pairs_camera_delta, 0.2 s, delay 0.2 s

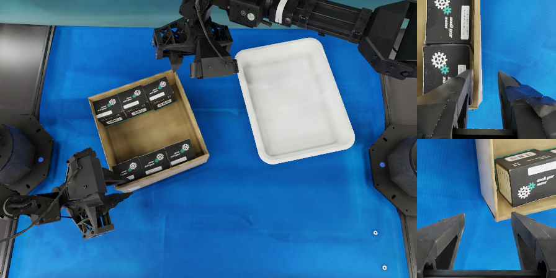R -52 -161 650, -26 39 89, -92 17 -34, 40. L -167 99 602, 63 0 78, 33 90 -27, 22. Camera 687, -1 -28 -96

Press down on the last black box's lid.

R: position x=-2 y=+9 z=+17 rotation rx=+2.0 ry=-0.5 rz=-3.5 grip=-1 | L: position x=-5 y=-3 z=+7 rotation rx=+0.3 ry=-1.0 rz=-0.5 grip=-15
